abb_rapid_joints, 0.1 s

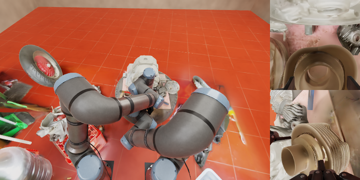R joints -40 -93 -147 -9 49 150, 485 -86 332, 68 -22 -70, -67 22 -71, 0. L joints 46 -72 106 -134 -81 -44, 557 -106 338, 23 0 -97, 1 -100 1, 87. Camera -107 -43 1183, 64 3 -77, 4 -100 0
T_ROB_R: MoveAbsJ [-40.3,-93.0,-146.8,-9.3,49.0,149.7], vmax, fine, tool0;
T_ROB_R: g_MoveTo 0.2;
T_ROB_L: MoveAbsJ [46.2,-71.7,105.8,-133.8,-81.1,-43.5], vmax, fine, tool0;
T_ROB_L: g_MoveTo 87.3;

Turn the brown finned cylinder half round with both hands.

T_ROB_R: g_MoveTo 0.1;
T_ROB_L: MoveAbsJ [46.3,-71.5,105.9,-133.8,-81.1,-43.4], vmax, fine, tool0;
